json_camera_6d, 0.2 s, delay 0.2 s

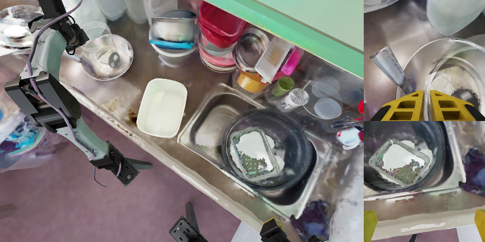R 298 317 459, 45 -26 85, 74 64 -19, 94. L -440 -338 706, -33 -30 89, 83 -54 12, 5. Camera 776, -1 -27 -96
{"right": {"position": [0.298, 0.317, 0.459], "rotation": [0.498, -0.717, -0.487, 0.740, 0.645, -0.193], "gripper": 0.094}, "left": {"position": [-0.440, -0.338, 0.706], "rotation": [-0.445, -0.786, -0.429, 0.833, -0.539, 0.123], "gripper": 0.005}}

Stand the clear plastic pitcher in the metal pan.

{"right": {"position": [0.298, 0.317, 0.459], "rotation": [0.498, -0.717, -0.487, 0.740, 0.645, -0.193], "gripper": 0.094}, "left": {"position": [-0.442, -0.336, 0.715], "rotation": [-0.450, -0.787, -0.422, 0.828, -0.544, 0.132], "gripper": 0.035}}
